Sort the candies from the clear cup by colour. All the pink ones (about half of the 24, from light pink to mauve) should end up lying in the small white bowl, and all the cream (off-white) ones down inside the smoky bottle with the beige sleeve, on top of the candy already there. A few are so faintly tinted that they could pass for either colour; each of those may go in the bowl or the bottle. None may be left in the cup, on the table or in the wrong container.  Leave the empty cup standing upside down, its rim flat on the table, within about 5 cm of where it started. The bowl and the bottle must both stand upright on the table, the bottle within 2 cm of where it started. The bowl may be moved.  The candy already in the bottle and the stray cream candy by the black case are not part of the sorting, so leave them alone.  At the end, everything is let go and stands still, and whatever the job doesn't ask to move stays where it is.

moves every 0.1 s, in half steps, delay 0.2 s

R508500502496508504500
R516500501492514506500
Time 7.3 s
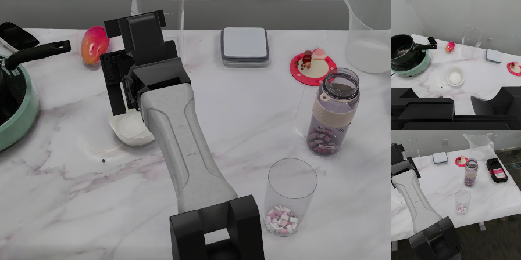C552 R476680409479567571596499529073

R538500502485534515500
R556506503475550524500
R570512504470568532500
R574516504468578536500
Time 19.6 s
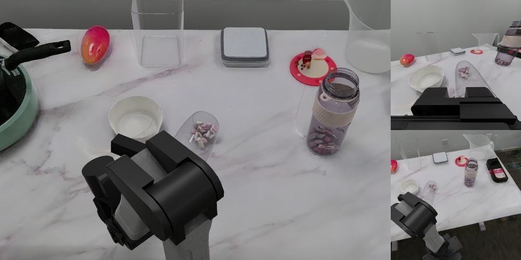C552 R483726406541522589591501458007

R492512494494494498493
R492512494494494498493
R492512494494494498493
R492512494494494498493
R492510494496494500494
R492508496
R492508496
R492508496
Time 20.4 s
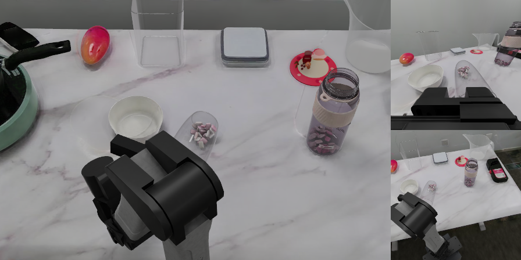C552 R483726406541523589591499458007

R492508496
R492508496
R492508496
R492508496
R494506498
R494506498
R494506500
R494506500
R494506500
R494506500
R494506500
R494506500
R494504500
R494504500
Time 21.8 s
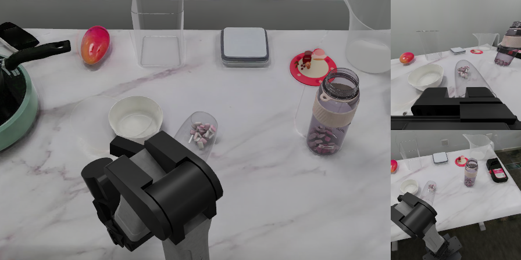C552 R483726405541523589591499459007

R494504500
R494504500
R494504500
R494504500
R494504500
R494504500
R494504500
R494502500
R494502500498498500525
R494502500498498500525
R494500502498498502521
R503476510510506503500
R507466514514512503500
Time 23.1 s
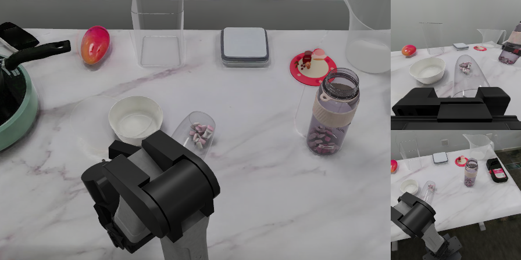C552 R482731404536528589593495464032

R509466513514512503500
R509464513514512503500
R509464513514512503500
R501458490514512503500
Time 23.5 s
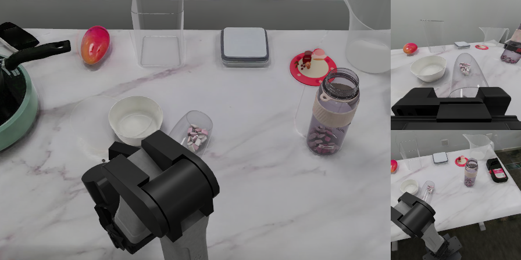C552 R481731404534529589594495466032

R492452466514512503500
R470426460506496506500
R454398469501484512500
R449354519485484517500
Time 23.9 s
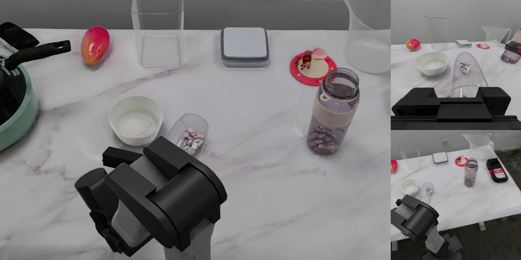C552 R479732398532533589595490470032

R440316572475490526500
R455296617470500532516
R488302627466506530516
R528342635457508525523
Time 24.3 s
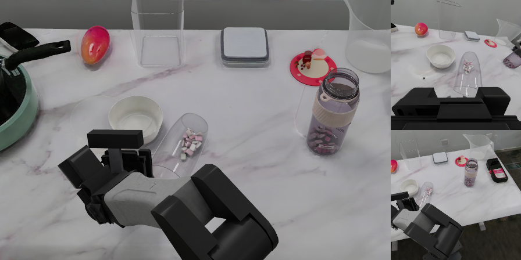C552 R474719395524557579597482484036

R552372639453506523515
R579412642456506529518
R595438643462506532508
R610480626468508536505
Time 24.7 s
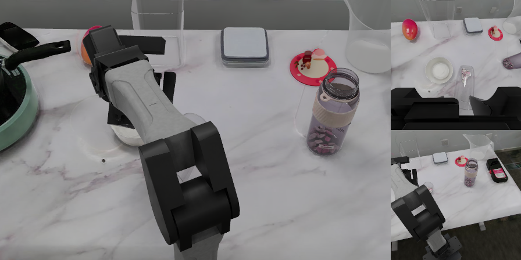C552 R480700413520585548597488480068

R617510615472510538500
R601540586478510531500
R584558571485508525500
R553544545495504512500
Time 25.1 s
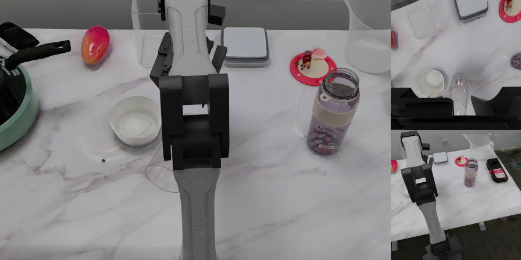C552 R496704429501599515595504470074

R532522534502500502500
R528490530511498491500
R534474530517498485500
R540470528519498483500
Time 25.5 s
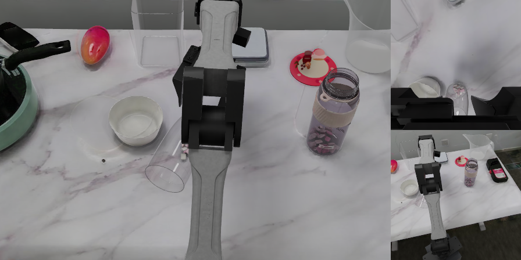C552 R500717433486599501592514463074

R542472526517498481500
R541472524517498481500
R544472525517498479500
R543474523517498479500
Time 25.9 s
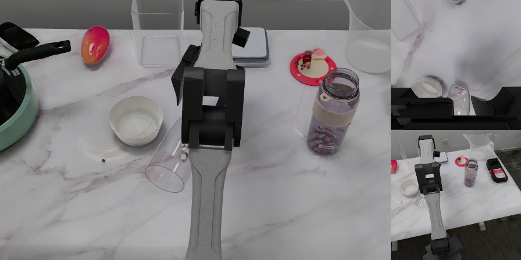C552 R499717434484599501592516463074

R544472525517498479500
R543474523515498479500
R544474525517498479500
R544476525517498479500
R543478523515498479500
R543478521515498479500
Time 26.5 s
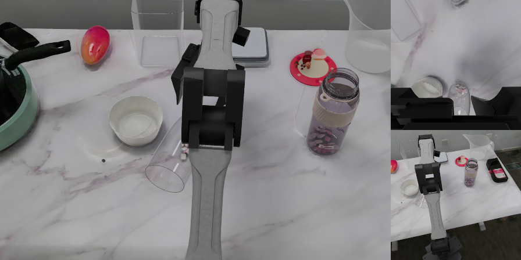C552 R499716434484599502592516463074

R543478523515498479500
R500500500500500500500
hold
R506500504
R521496509505500488500
R527494510507500484500
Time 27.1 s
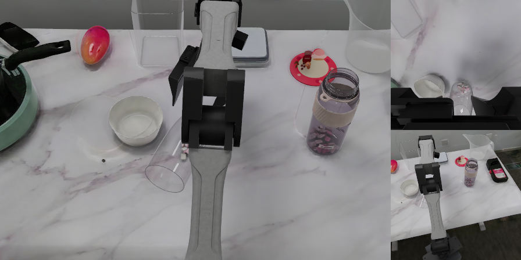C552 R497717433478598499591520463074

R531494512507500482500
R531494512509498481500
R533494514509498481500
R533494514509498481500
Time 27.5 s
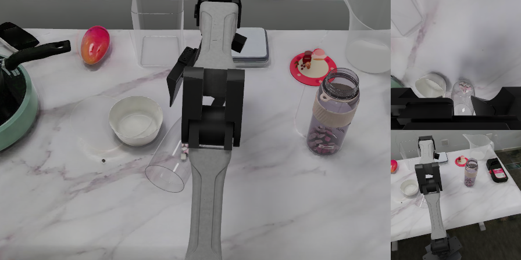C552 R495717432476597498590522462074

R533494514509498481500
R533490514511498477500
R535486514512498473500
R541482512512500463500
R545478511515500453500
R551474513517502455500
R553466511518502461500
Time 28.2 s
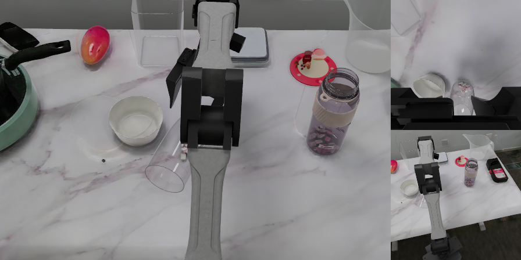C552 R496718432480598497591518463074

R551456513520502469500
R545452515520502473500
R541452516519502475500
R539456516519502477500
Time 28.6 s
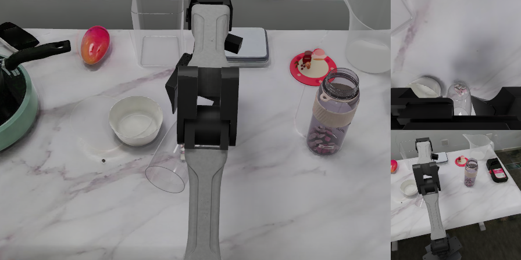C552 R497720431488599497592510463074

R537456518519502479500
R535456516519502479500
R535454516519502479500
R535454516519500479500
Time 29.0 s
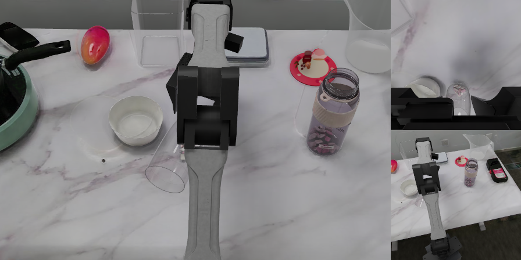C552 R498720431490599497592508463074

R535454516519500479500
R535454516519500481500
R535454516519500481500
R535454516519500481500
R535454516519500481500
R500500500500500500500
R500500500500500500500
R502508500
R506508500
R508508500
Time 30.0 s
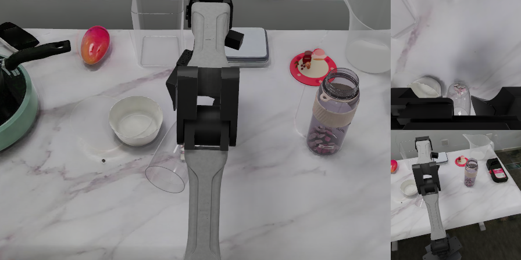C552 R498718432489599499592510463074

R508508500
R510516499498500494500
R510522501496500492500
R512540499489500491500
R512554499485498489500
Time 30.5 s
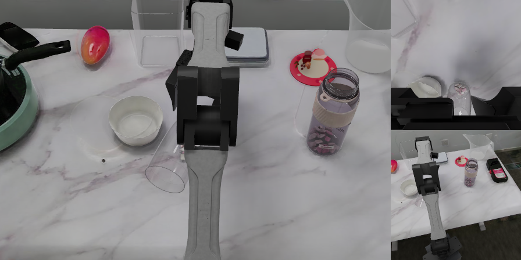C552 R497718432489599499592510463074

R510566491479498489500
R507566486475498489500
R505548486481498489500
R506534492487498489500
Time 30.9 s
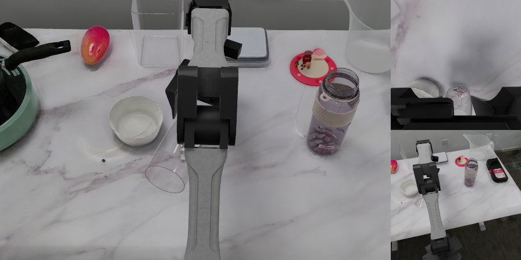C552 R497724430489599491592507462074

R508520498493500488500
R510518499495500490500
R512518503497500490500
R512518503497498490500
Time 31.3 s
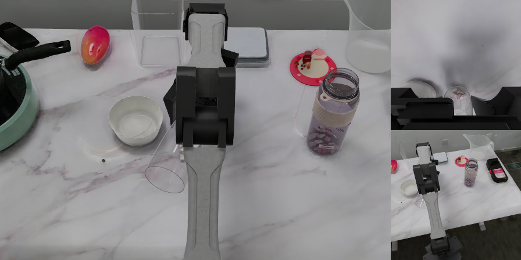C552 R496728428489598485593504462074

R512518503497498490500
R512518503497498490500
R512518503497498490500
R512518503497498490500
R510516503498500492500
R508510504
R504502504
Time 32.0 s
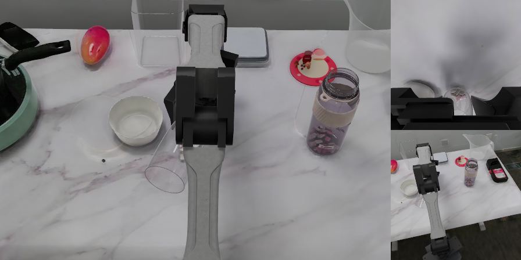C552 R497729427491598483593502463074

R502498506
R502498504
R502498504
R502498504
R502498504
R502498504
R502498504
R502498504
R502498504
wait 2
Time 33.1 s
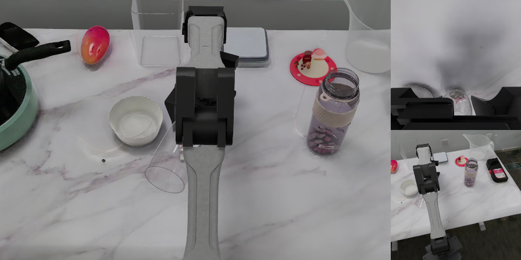C552 R497730428493598483593500462074

hold
hold
R500502500500500500460
R500504500500500500460
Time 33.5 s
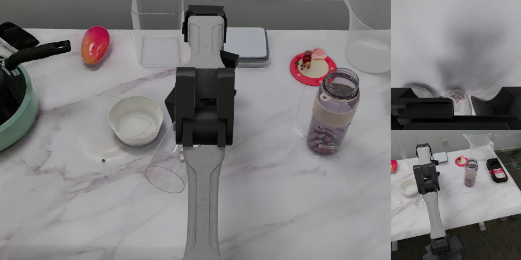C552 R497730428493598484593500462074

R500504500500500500460
R500504500500498500460
R500504498498498500460
R500504498
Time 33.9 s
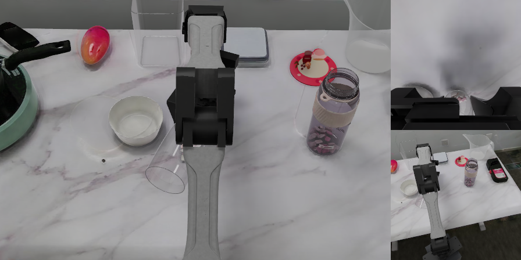C552 R497730428493598484593500462066

R500504500
R500504500
hold
hold
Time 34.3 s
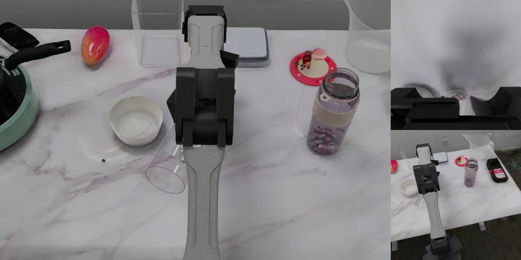C552 R498730428493598483593500462066

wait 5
R529452476508532496490
R555400455515566491490
R539382421517594485490
R517374415525610480490
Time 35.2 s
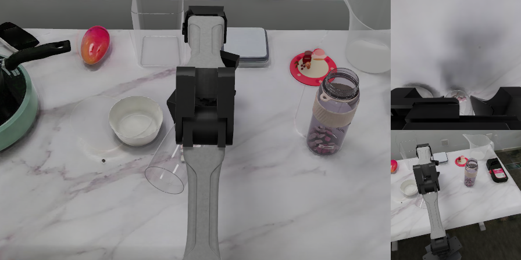C552 R498729426493598484591499458066

R453400417525606478490
R401432416519600483490
R358470442511570489490
R340492470508546494490
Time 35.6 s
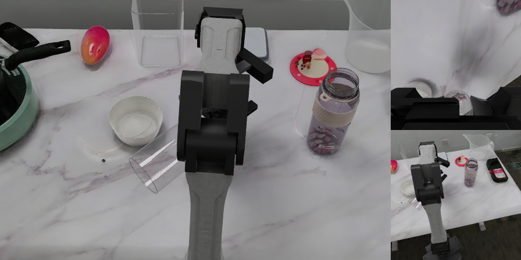C552 R500713412500600496561497421066

R355504491508532496490
R375508491506526498490
R415512493504524496490
R442514497504520494490
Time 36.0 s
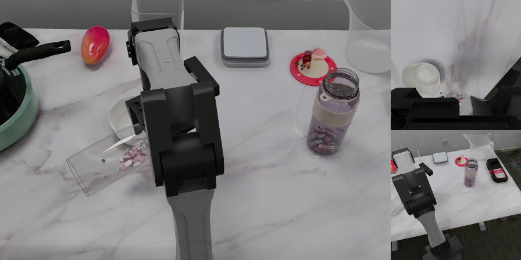C552 R474712407505600500547497412066

R478496505509516489490
R502478508513512487490
R535472514513508489490
R555472515512506493490
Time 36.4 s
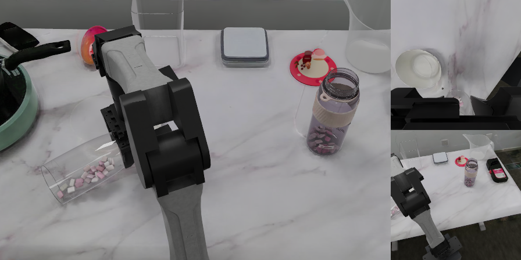C552 R465716405510599499542495409066

R587470515510504497490
R619468515508504498490
R655464513510500495490
R675462510511496491490
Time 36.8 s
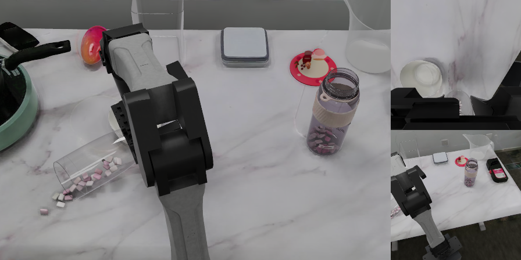C552 R473715408515599501539495408066

R695458508511492485490
R709454505511490477490
R701452504513488475490
R691444511515486475490
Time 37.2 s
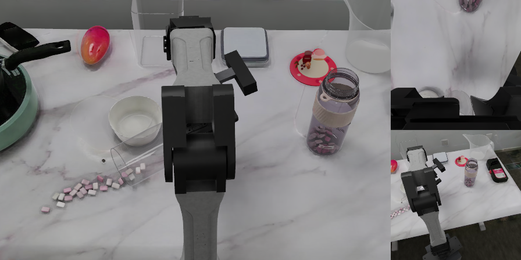C552 R502713413520598504534497406066

R632436504518486469490
R582434495518486461490
R541426478521488451490
R526416464525490442490
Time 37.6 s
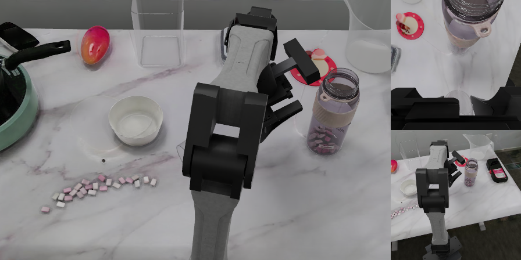C552 R530708416533594511535498406066

R527416442526492436490
R536424428526494432490
R544440403522496431490
R548452391520496431490
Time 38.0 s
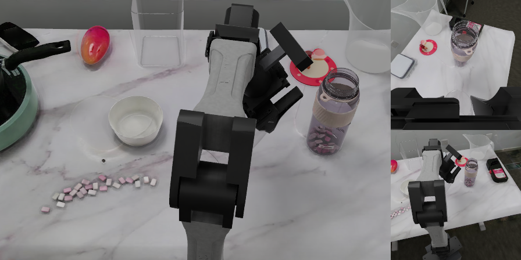C552 R533698414556578528541503409066

R548468373520496431490
R548478359518494431490
R547492349512494433490
R545504347504494438490
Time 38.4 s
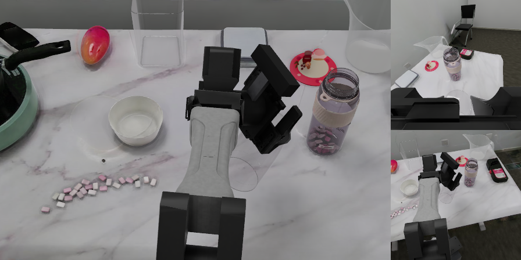C552 R538691402577545545546509412066

R533534388491496456490
R522556431482498473490
R510560469483498487490
R507558480486498495490
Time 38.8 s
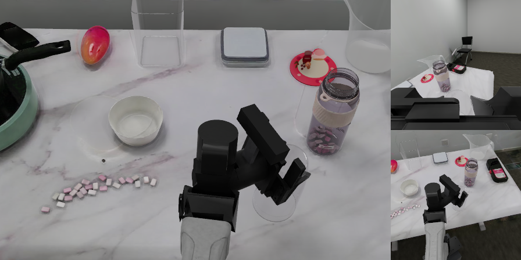C552 R543690383584515551551507414066

R505534486494500496490
R503522490
R503514490
R501514488
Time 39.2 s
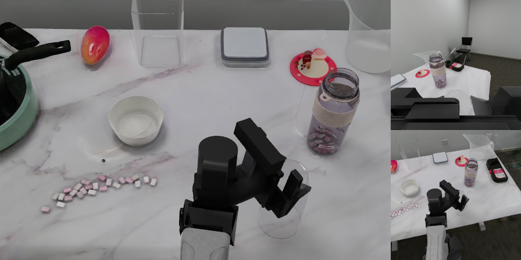C552 R544696381585516551551500414066

R501514488
R501514490
R503514488
R503512488
R501512490
R501512490
R501512490
R503512490
R503512488
R501508490
R502504492
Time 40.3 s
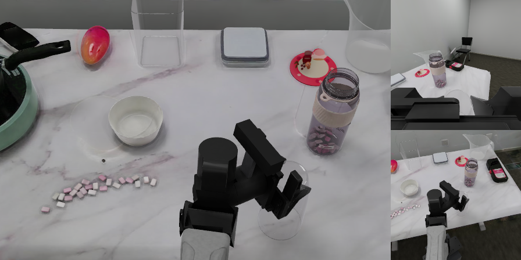C552 R544697381585516551551499414066

R502506492
R502506492
R502506492
R502506492
R502506492
R502506492
R502504494
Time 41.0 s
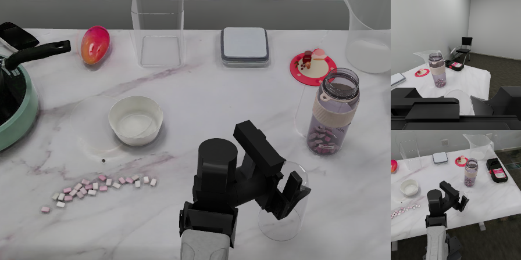C552 R544697380585516551551499414066

R502504498
R502504498
R502504500
hold
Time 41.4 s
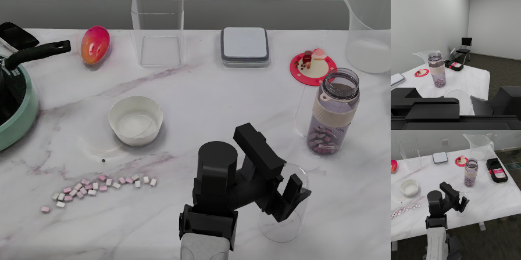C552 R544698380585515550551499414066

hold
hold
hold
hold
hold
